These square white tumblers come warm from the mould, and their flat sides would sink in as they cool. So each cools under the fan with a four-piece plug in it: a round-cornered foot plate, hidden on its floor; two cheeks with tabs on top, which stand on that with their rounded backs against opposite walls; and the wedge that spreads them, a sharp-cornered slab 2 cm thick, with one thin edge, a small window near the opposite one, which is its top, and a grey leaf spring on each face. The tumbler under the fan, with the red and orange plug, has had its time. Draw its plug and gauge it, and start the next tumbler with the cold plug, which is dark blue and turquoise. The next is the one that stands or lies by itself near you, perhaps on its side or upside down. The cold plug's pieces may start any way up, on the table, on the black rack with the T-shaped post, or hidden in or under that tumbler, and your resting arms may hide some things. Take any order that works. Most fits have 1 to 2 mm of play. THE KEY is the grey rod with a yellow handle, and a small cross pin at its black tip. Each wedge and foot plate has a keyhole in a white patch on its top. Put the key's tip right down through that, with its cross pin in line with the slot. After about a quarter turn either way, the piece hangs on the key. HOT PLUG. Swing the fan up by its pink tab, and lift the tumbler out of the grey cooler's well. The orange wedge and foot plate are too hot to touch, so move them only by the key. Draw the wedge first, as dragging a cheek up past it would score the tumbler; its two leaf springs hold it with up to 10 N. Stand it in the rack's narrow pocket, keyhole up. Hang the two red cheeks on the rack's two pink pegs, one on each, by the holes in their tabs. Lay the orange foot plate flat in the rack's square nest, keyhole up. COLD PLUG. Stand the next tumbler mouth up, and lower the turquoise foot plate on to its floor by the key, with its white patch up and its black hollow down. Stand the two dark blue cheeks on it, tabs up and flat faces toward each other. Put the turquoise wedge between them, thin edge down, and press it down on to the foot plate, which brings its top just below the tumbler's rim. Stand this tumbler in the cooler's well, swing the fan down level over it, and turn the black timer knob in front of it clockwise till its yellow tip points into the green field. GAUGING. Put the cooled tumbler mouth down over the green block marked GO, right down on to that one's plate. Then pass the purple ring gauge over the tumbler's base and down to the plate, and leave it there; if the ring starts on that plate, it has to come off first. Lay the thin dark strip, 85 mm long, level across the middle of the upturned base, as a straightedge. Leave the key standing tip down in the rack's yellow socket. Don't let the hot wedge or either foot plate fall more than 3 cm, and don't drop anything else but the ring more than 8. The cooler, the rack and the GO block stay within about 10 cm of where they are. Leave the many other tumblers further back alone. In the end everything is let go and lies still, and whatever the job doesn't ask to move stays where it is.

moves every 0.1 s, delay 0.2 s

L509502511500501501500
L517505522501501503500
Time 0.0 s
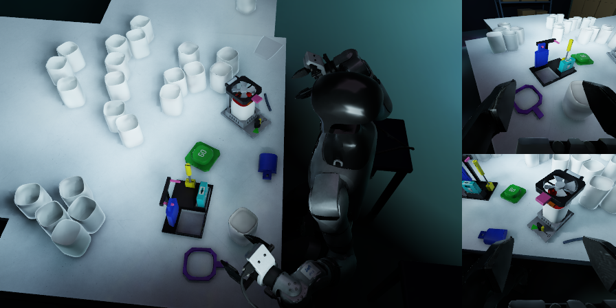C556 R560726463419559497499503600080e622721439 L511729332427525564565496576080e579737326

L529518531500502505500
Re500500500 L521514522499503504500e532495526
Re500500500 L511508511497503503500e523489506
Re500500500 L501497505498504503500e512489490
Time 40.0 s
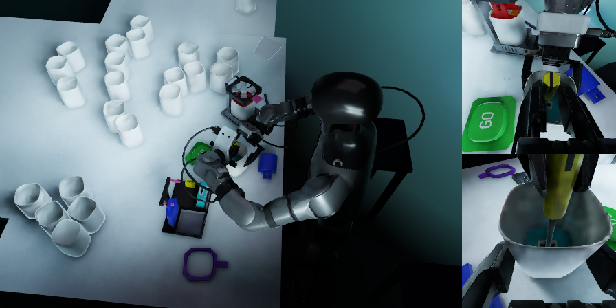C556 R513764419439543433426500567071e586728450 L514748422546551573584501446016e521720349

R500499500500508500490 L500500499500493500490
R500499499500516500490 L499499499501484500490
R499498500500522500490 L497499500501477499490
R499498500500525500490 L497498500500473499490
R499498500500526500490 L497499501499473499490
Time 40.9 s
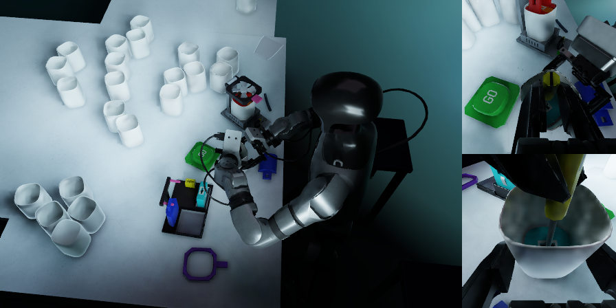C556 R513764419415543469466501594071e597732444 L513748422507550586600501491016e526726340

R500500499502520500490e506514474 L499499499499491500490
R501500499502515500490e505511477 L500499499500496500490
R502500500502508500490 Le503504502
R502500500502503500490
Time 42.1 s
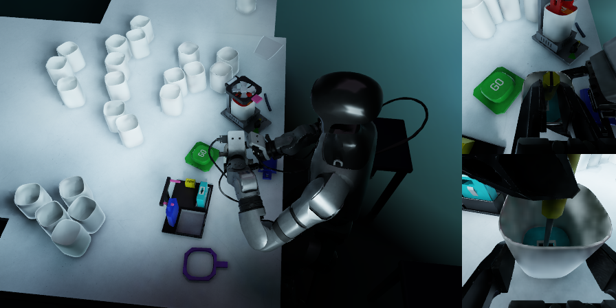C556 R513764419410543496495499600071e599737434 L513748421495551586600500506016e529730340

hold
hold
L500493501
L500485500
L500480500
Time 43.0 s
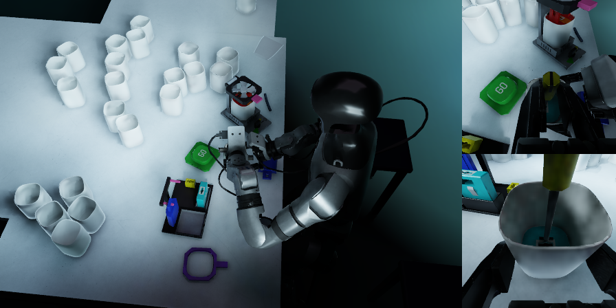C556 R513764419410543496495499600071e599737434 L512742421495551586600501506016e527728341

L499498501
L499498501
L499498501
hold
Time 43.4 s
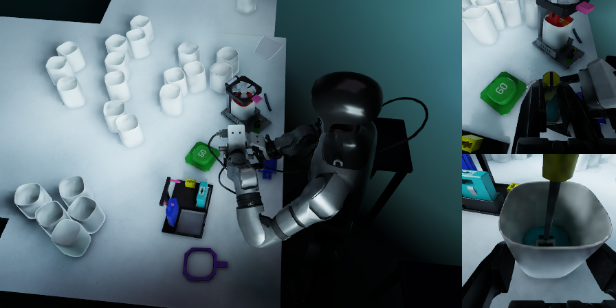C556 R513764419410543496495499600071e599737434 L513741421495551586600500505016e527728341

hold
hold
hold
R500500500500500500514 L500494500
R500500500500500500509 L500488500
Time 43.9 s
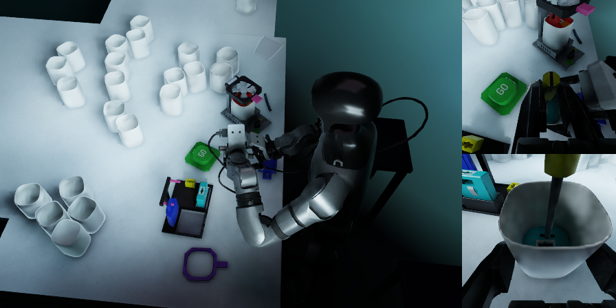C556 R513764419410543496495499600071e599737434 L512741421495551586600501506016e526727342

R500500500500500500507 L501477500
L502469500
R506493501 L502468499
R512486501 L502471498
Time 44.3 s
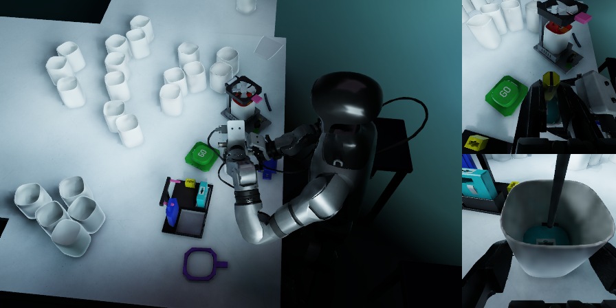C556 R513764419410543496495499600079e600737434 L512735422495550586600501506016e525726344

R521478501 L490479492499489499490
R524473503 L480485487499478499490
R527472506499499501500 L468495479500466499490
R527472509499497502500 L461504474499460500490
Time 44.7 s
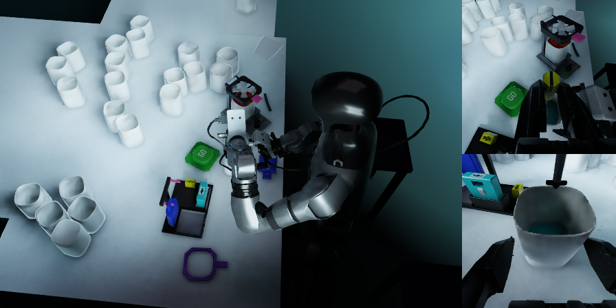C556 R518760419410544495494499600079e604735436 L510725421488550586599501513016e522723349

R534471518499492503500 L459511472500457499490
R539468525498489504500 L460513474500456499490
R541466533498486506500 L458515473500455500490e510512498
R538465536498484508500 L458516475500455500490e509509502
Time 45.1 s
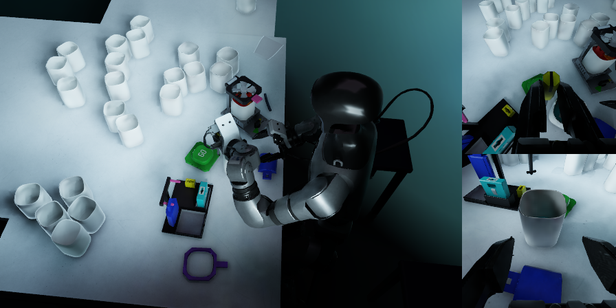C556 R533752424412546488486500599079e617723440 L495726412445549568577500563016e527729355

R530466534499486509500 L460521476499456501490
R526470531501489507500 L464525478500459500490
R514479520501494505500 L472525481499468501490
R505489513502498503500 L479522485498476502490
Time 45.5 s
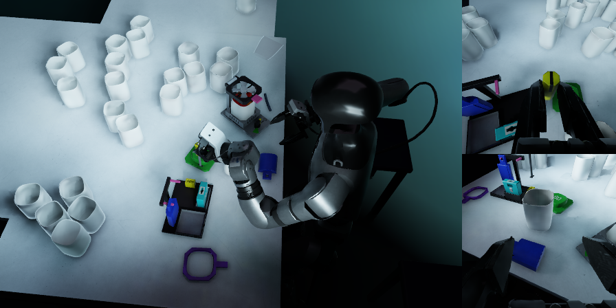C556 R545744432413541471470503595079e628706442 L483731405421549537541498591016e530732356

R500496507 L490518494498488502490
R500500506 L497516500499496502490e510507503
R501500506 L501510502e508506502
R501500506 L501504502
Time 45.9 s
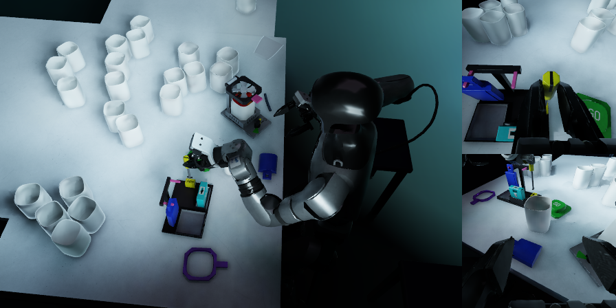C556 R548740435413537468466501594079e630702441 L476739400414550513515499599016e533735359

R501500504
R500501503 L502499502
R500501501 L502500503
L502500503
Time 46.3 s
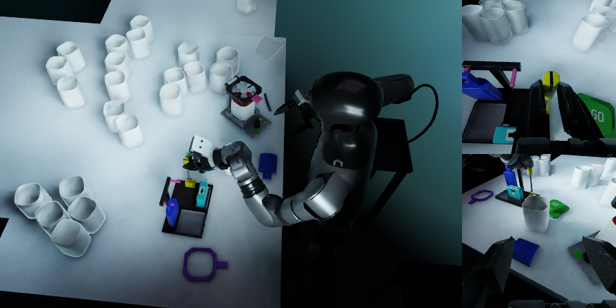C556 R548740436413538469466501594079e630702441 L475741399414549513514498599016e535736359

L502500503
L502500502
hold
hold
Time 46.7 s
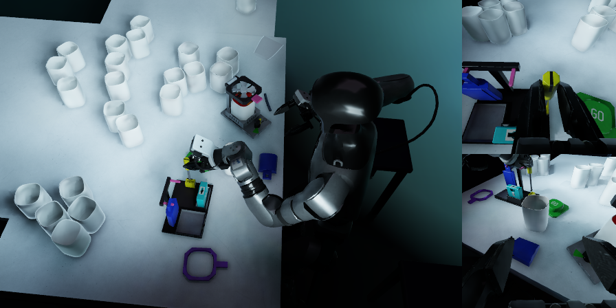C556 R548740436413538469467501594079e630702441 L476741400414549513515499599016e535736359

hold
hold
L500503499
L501506498
L501507499
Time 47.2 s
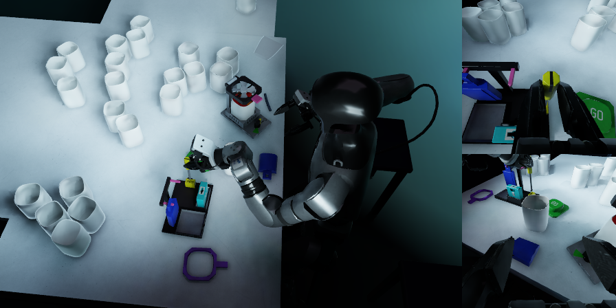C556 R548740436413538469467501594079e630702441 L476741400414549514515499599016e536736359

L500506499
L499506500
L499508499
L499506499
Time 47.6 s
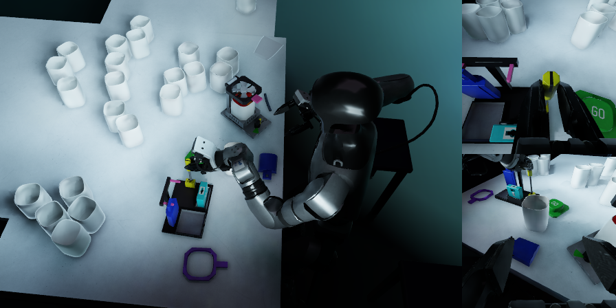C556 R548740436413538469466501594079e630702441 L476743400414549514516499599016e536737358

L500503499
L500502500
L500502500
L500502500
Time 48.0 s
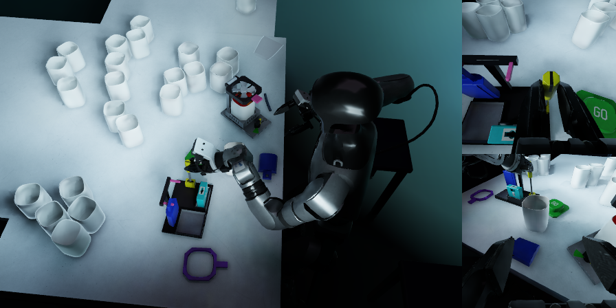C556 R548740436413538469466501594079e630702441 L476744400414548514515499599016e537737357

L500502500
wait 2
L500506500
L500511500
L500512501
L499511501
